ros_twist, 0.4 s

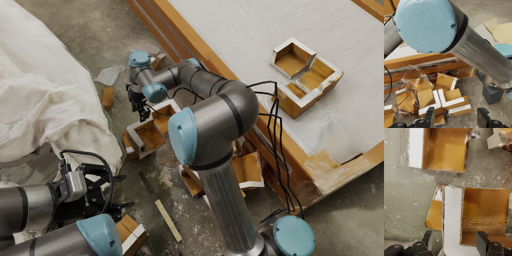R 738 -164 222, 1 20 -98, -100 6 0, 61. L 313 70 636, -12 -72 -68, -95 28 -13, 59. Camera 57 83 1257, 40 -32 -86, -62 -78 0

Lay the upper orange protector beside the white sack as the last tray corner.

right_twist: {linear: {x: -0.008, y: -0.018, z: -0.052}, angular: {x: 0.01, y: 0.01, z: -0.01}}
right_gripper: {position: 0.060}
left_twist: {linear: {x: 0.000, y: 0.000, z: 0.000}, angular: {x: 0.00, y: 0.00, z: 0.00}}
left_gripper: {position: 0.060}
